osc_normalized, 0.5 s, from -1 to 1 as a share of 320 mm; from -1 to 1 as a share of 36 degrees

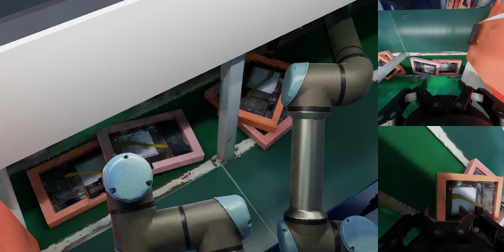R 733 -507 112, -16 20 -97, -58 77 25, 87. L 370 273 439, 50 -2 -87, 3 100 -1, 88. Camera -82 351 1275, 48 -29 -83, -51 -86 0

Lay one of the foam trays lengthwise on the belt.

[-0.005, 0.003, -0.040, 0.009, 0.014, -0.002, -0.32, 0.000, 0.000, 0.000, 0.000, 0.000, 0.000, -1.00]
